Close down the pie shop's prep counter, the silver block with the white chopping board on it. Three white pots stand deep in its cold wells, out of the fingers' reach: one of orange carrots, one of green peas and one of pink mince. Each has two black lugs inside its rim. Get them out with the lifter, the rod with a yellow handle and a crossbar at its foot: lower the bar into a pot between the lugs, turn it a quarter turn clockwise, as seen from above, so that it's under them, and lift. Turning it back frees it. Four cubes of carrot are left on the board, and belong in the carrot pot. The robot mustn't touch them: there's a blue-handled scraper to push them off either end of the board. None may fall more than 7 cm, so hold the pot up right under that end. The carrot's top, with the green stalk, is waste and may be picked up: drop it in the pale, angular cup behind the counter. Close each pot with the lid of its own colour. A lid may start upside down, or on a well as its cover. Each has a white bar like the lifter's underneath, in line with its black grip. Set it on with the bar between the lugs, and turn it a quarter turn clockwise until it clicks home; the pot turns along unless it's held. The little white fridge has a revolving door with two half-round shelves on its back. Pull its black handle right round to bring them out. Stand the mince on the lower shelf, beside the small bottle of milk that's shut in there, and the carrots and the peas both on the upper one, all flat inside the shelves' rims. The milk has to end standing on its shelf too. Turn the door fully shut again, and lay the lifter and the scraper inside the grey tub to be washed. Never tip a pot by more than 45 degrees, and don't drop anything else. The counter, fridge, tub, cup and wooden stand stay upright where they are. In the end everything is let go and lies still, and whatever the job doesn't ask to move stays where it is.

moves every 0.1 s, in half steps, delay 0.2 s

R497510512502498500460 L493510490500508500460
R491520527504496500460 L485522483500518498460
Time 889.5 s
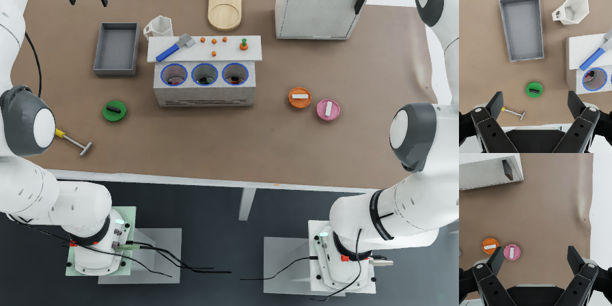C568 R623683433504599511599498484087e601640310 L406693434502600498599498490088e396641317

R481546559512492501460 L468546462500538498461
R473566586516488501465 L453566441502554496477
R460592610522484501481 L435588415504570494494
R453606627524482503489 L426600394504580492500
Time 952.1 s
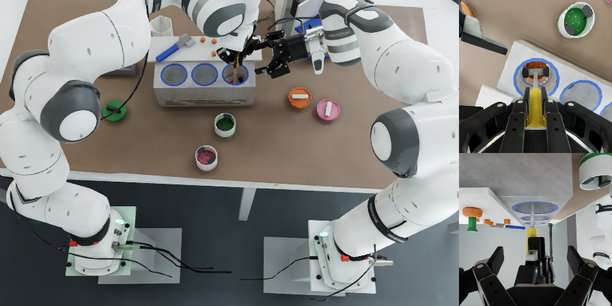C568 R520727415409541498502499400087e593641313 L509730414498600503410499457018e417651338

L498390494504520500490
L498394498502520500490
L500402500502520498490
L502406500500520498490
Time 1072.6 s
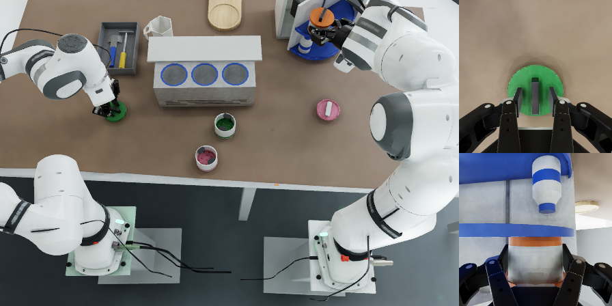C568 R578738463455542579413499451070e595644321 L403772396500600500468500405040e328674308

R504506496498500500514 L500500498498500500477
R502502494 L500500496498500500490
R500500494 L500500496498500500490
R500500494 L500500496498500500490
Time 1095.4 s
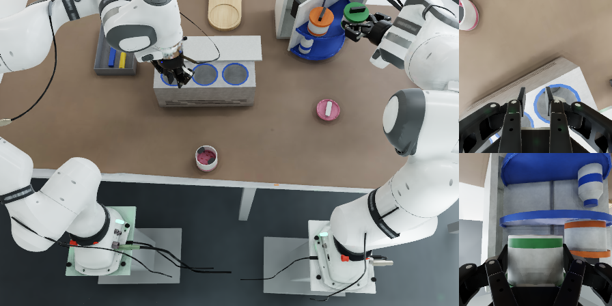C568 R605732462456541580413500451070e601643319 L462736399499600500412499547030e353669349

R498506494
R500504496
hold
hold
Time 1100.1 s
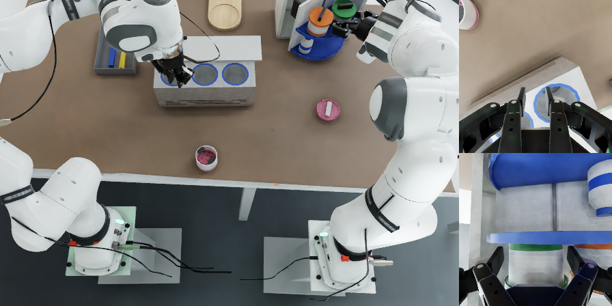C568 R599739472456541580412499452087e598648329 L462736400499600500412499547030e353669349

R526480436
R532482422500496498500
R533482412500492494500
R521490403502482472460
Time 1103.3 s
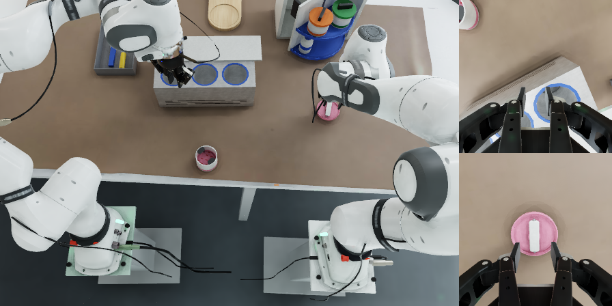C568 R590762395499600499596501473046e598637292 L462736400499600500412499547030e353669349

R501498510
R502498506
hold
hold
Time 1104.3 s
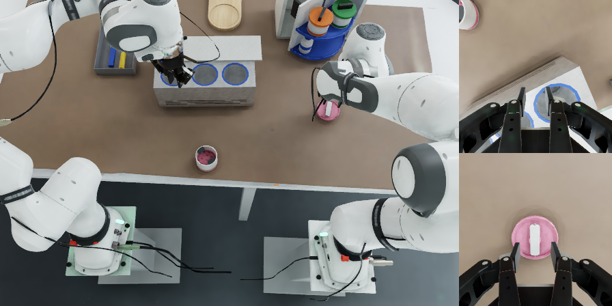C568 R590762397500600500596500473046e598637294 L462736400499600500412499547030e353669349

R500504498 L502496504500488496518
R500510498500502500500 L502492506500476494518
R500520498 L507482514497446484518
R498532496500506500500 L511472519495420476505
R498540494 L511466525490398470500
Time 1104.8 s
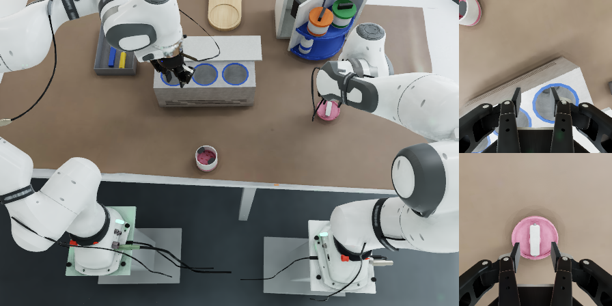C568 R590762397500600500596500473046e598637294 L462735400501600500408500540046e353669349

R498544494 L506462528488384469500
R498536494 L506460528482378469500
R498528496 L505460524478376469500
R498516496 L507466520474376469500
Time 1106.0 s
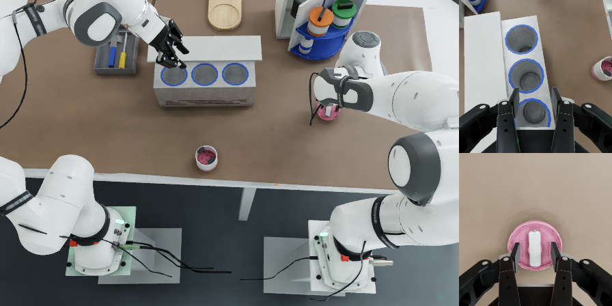C568 R590769397500600500596500472046e597638299 L471719409552586497495500400048e344665334

R500500500500500500470 L510494501426396472500
R500498500500500500481 L508496502422400472500
R500498500500500500481 L506498500418402473500
R500498500500500500481 L506498500414408473500
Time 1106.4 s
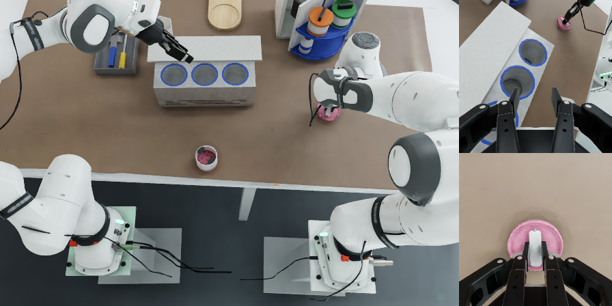C568 R590769396500600500596500471019e597638299 L474716410566575497543459420048e344663330

L506498498410412473500
R500490500 L508498498406416473500
R500480500 L508500498402420473500
R482454501501494510490 L506502498398424474500
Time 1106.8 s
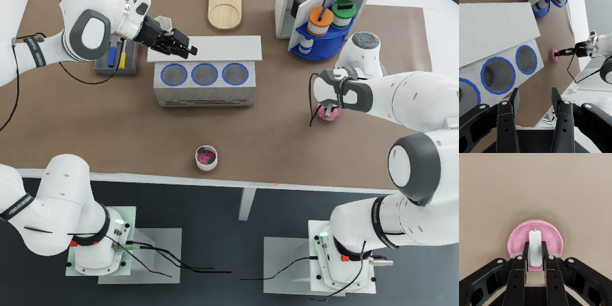C568 R590769396500600500596500471019e597638298 L476713410579561497559423476048e343663327

R462426502501486518490 L506504498394428474500
R414400503504470542490 L504508496392434474500
R370384501506456564490 L504510494388440474500
R344382501512446577490 L506510492382444471500
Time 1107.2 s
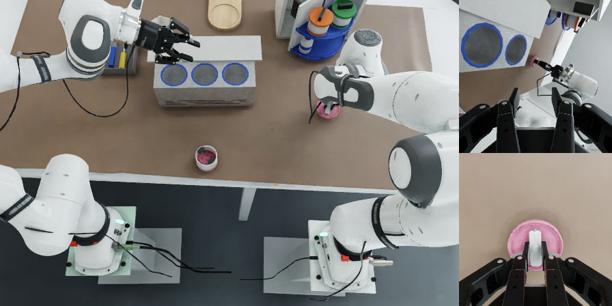C568 R589767397498600500596502472019e597638298 L479711410587548498546418535048e343663326

R336384503517444583490 L507508488378448469500
R332390505525444585490 L511508485380456469500
R332392507529446585490 L513506481384462466500
R326390508537448588490 L513504479390470468500
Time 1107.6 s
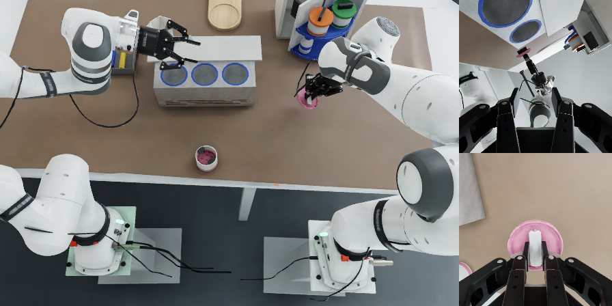C568 R565751399460592501592540498019e600637292 L481711409595533499514461591048e342663327

R320386512543452590490 L511504475394474468500
R319388516551456591490 L509506473400480470500
R321390522555462591490 L509508473404484471500
R333400525555470585490 L507508474414488473500
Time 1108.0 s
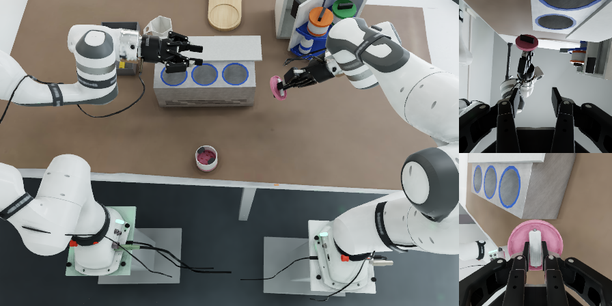C568 R543738398428569500567570524019e601637293 L484712407598520500498511599048e341666330

R347408529553478579490 L507508474420492474500
R368416531548484569490 L503506476441494479500
R384422531546490562490 L501504478455496484500
R411434529537494548490 L497500482473498489500
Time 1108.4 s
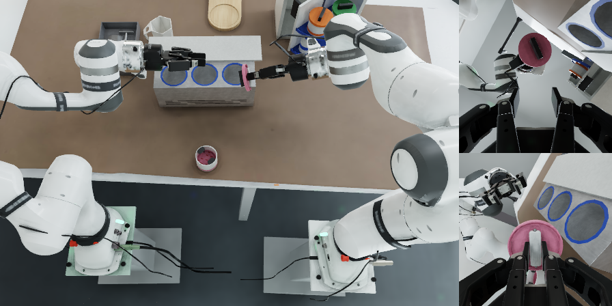C568 R515723399404527499523581554019e598638301 L486713405600506501496559581048e339671334

R431444526530496538490 L495500484486498493500
R457454522522498527490 L495500486494500494500
R473460520515500519490 L495502488
R483466517511502513490 L495502488
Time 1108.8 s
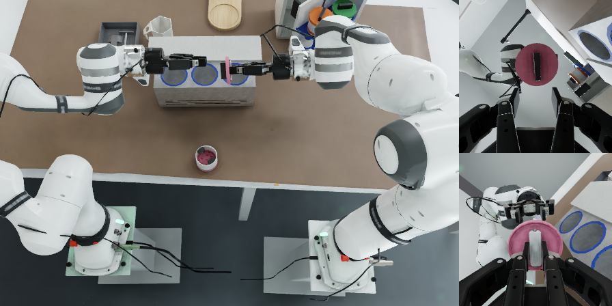C568 R502718400400507498504575566019e593640309 L487713404600502501498570571048e337673335

R487466515511502511490 L495502488
R487468513511502511490 L495502488
R487468513509502512490 L496502492
R488476509506500508490 L494502498
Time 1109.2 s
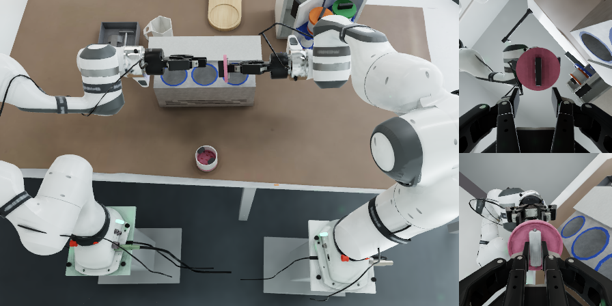C568 R501716401400504498502574568019e592640311 L487713403600501501499571571048e337674335

R492486506504500506490 L494502500
R498496504 L496502502
R500502504 L496502500
R502504504 L498502500
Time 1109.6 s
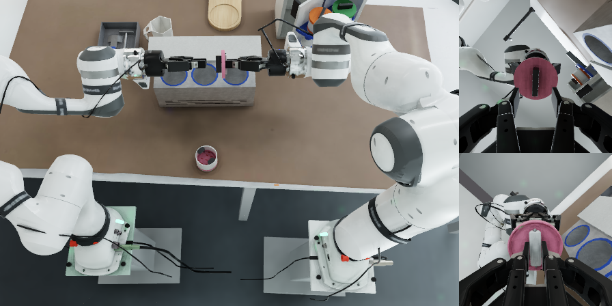C568 R500713402400500498499571570019e592640311 L486713402600499501500572570048e335676335

hold
hold
hold
hold
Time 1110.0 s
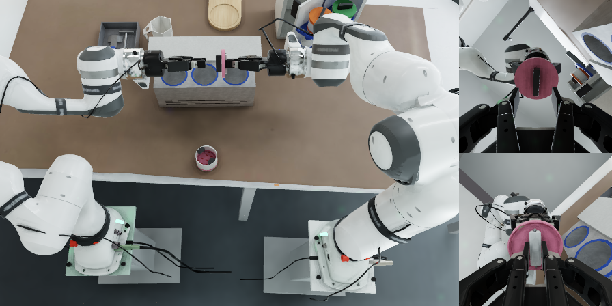C568 R500713403400500498499571570019e591641311 L486713403600499501500571570048e335676335

hold
hold
hold
hold
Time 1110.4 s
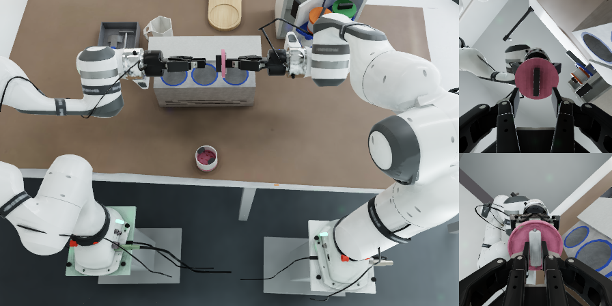C568 R500713403400500498499571570019e591641311 L486713402600499501500571570048e335676335

hold
L500504500
L504504500
L510504501
L522506501500498500500
L536506502
L546504501
L550500503500498496500
L545494510498498494500
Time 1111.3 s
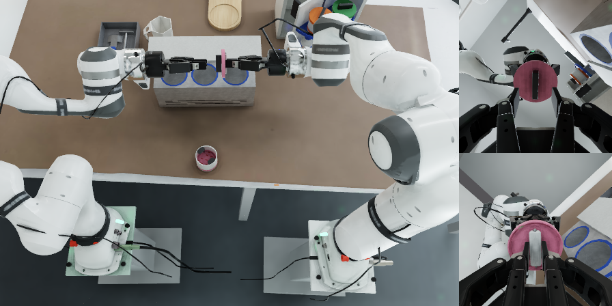C568 R500713403400500498499571570019e591641311 L488714402600501502498570571048e336676336

L535490514498496492500
L529490518496496492500
L527490519496496492500
L527490519496496492500
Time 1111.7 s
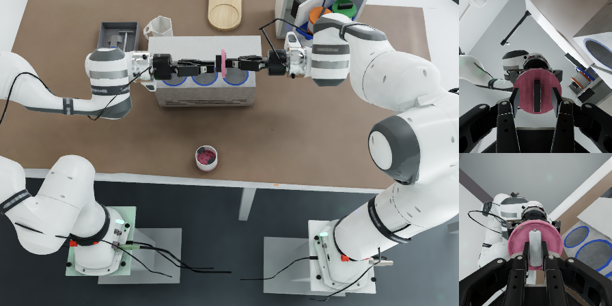C568 R500713403400500498499571570019e591641311 L493715400600502501498569572048e338676340

L525490519496498492500
L523490517496498492500
L523490517496498492500
L519492517496496492500
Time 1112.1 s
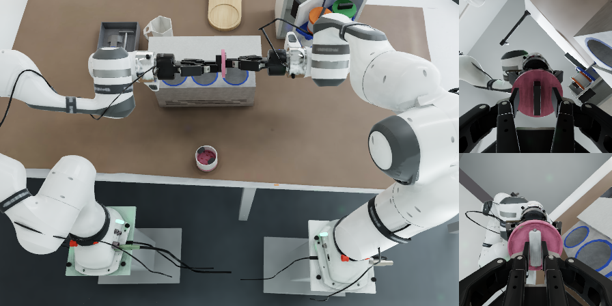C568 R500713403400500498499571570019e591641311 L495715400600502501497569573048e339676342

L517492517496496492500
L515490517496496492500
L513490515495498490500
L511490515495498490500
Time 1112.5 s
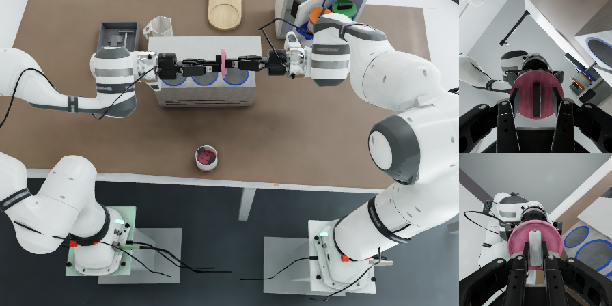C568 R500713403400500498499571570019e591641311 L496715401600502502497569573048e340676343

L511490515495498490500
L511490513496498492460
L508492508496498494460
L504494504498500496460
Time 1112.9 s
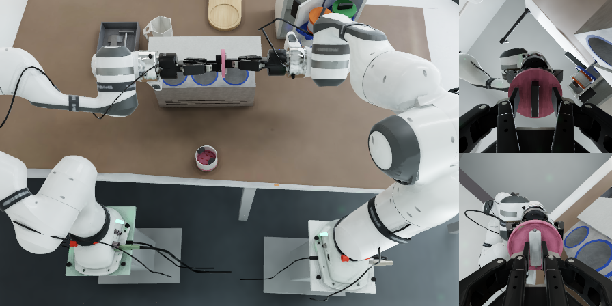C568 R500713403400500498499571570019e591641311 L496715401600501502498569572048e340677344

L502494498500500498469
R498500494 L502496496500500500485
R496498494 L500498498500500502490
R496498494 L500498498500500502490
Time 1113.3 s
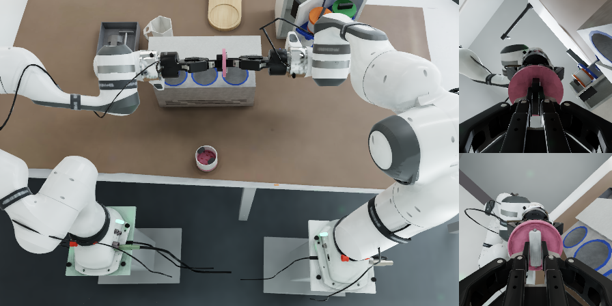C568 R500713403400500499499571570019e591641311 L497714403600498503499571571011e340680347

R496498494 L500498498500500502490
R496498494
R496498494
R496498494
R496500494
R496500494
R496502494
R496502494
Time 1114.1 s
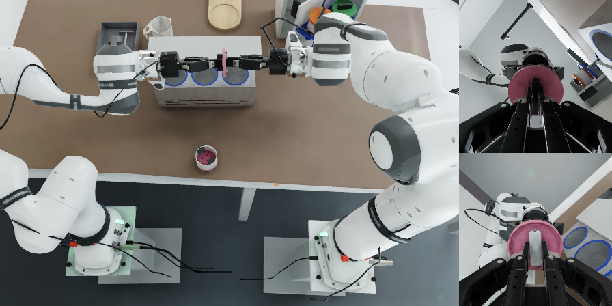C568 R500713403400500499499571570019e591641311 L497714403600498503499570571011e340680347

R496502494
R496502494
R496502494
R496502494
R496502494
R496502494
R496502494
R496502494
R496502494
R496502494
R496502494500498500519
R496502494500498500519
R496502494500498500519
R500504496500500498512
R506506504 L500506498
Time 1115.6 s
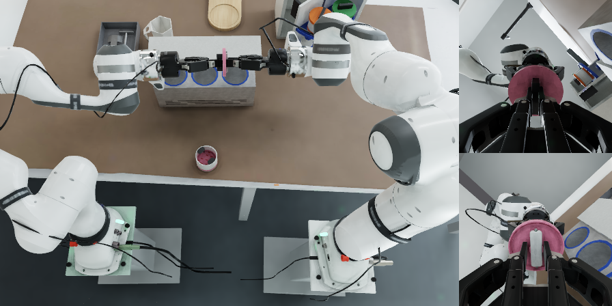C568 R499712403400499498498571570032e591641311 L498713403600498503499570571011e340680347

R506506504 L500506498
R506506506 L500506498
R506504506 L500506498
R506504506 L500506498
R506502506 L500504498
R504502504 L500504500
R516500503 L490502501504500502490
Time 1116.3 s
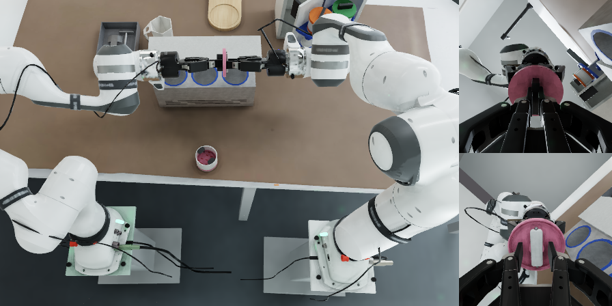C568 R499713402400500498498571570038e591641311 L498713403600498503499570571011e340680347

R528498502 L482502499506500504490
R546508491488498497540 L462498498523502511490
R561516479474498495540 L444496493539504520490
R547540447435496488540 L429498486568510534490
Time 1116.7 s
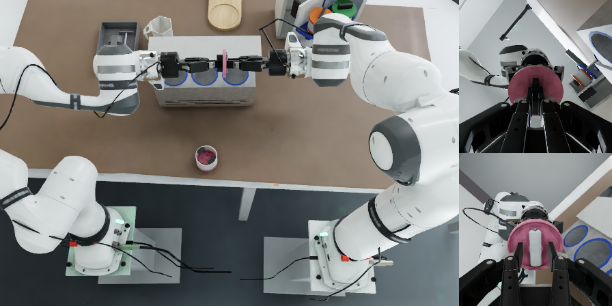C568 R501714403400501499500572570038e592640311 L497714403600500503498570572011e340678345

R527560418403494481536 L421504478589512547490
R502578398378496475524 L422518470601520558490
R486590391368500469511 L426528468606526564490
R476596387366504463500 L434540468606534562490
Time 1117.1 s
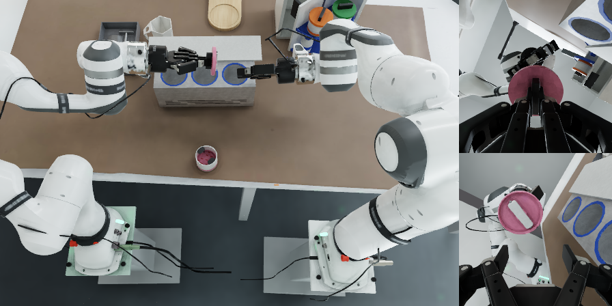C568 R507721396400508495505592540081e593640309 L488711402599513502493541591011e339669332

R470598386366508461500 L438542471602540560490
R470596388365514457500 L442542469601550558490
R472596389367518455500 L442536469601558556490
R476590393373522455500 L442532467599566555490
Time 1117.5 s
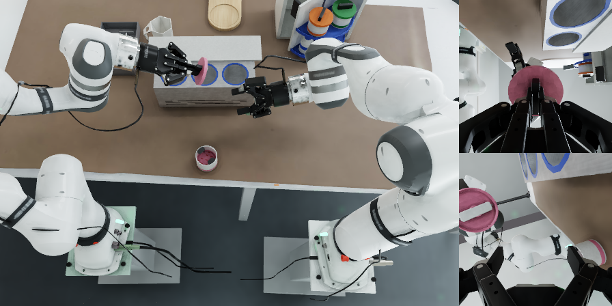C568 R503737380403521488523592469087e593639306 L480715396590544500506489599011e345657313

R478586399381524455500 L442530467595574553490
R479578411393524458500 L444530467587578551490
R477572419406524459500 L448528469581582550490
R471564440428520470500 L450530469575588548490
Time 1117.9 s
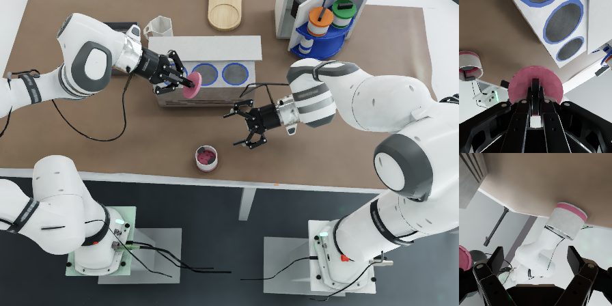C568 R499752364408533480534544417087e591639305 L473722389572569498546454576011e350653303

R463560454449516479500 L452532469571596550490
R461548476469510490500 L456532468561598549490
R461544488484506495500 L460530470555598547490
R470532502490504499500 L468532470547600545490
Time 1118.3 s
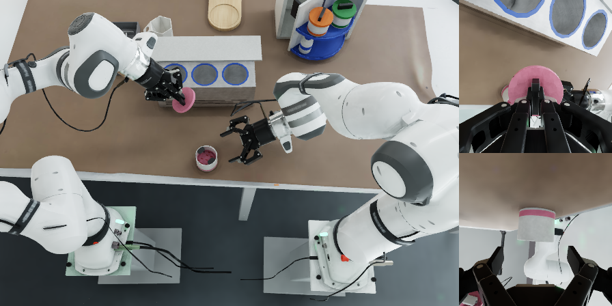C568 R496760353412541475529505405087e588639305 L467729381549587497584453528011e351651300

R474522509494504500500 L476534467541602544490
R477512513 L484536467530600542490e507496552
R479508513 L490536468524596541490e513494557
R479506513 L495530478518584533490
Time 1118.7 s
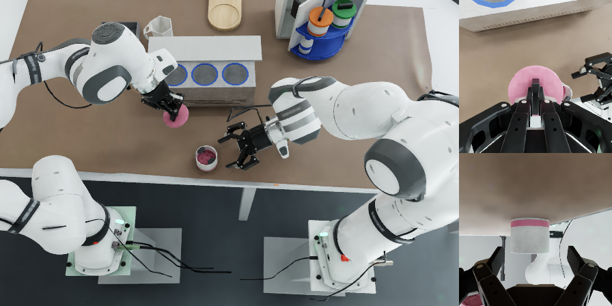C568 R495764351413542474528500404087e586640307 L462737372524597496594476475011e353650302

R479506513 L497526488514574527490
R481508511 L498516502511556519490
R486508507 L497506510509542514490
R492506502 L499494520508528508490
